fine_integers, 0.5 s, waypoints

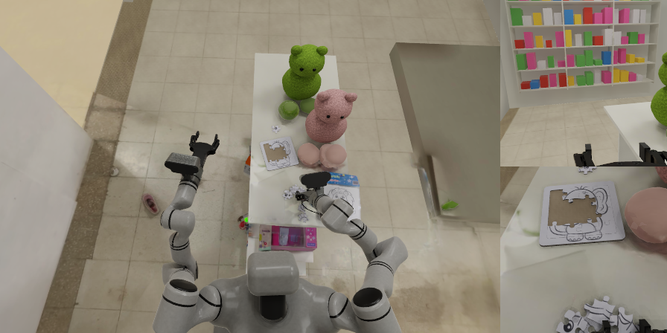R 403 -133 16, 46 15 -87, 25 -97 -4, 37. L 527 234 211, 96 -12 -26, -13 -99 -2, 62. Camera 23 60 1119, 40 2 -92, 4 -100 0
40253,-13265,1632,-29268,-3563,-7539,3733,52726,23427,21054,24304,-1777,18747,6200

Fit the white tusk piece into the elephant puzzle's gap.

40249,-13227,1398,-29287,-3410,-7556,3255,52726,23428,21054,24304,-1777,18747,6200
